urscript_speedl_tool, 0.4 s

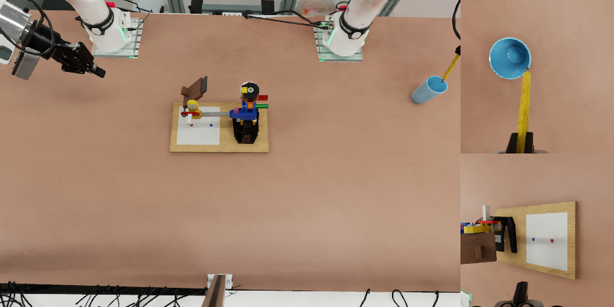R -370 599 447, 67 74 -10, -74 68 2, 0. L 737 640 567, -8 100 5, -54 0 -84, 10. Camera 936, 0 95 32, 100 0 0

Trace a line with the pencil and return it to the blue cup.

speedl(in_tool([0.000, 0.000, 0.000, 0.00, 0.00, 0.00]), a=5) # right
rq_move(255) # right
speedl(in_tool([0.025, -0.038, 0.022, -0.04, -0.03, -0.04]), a=5) # left
rq_move(255) # left
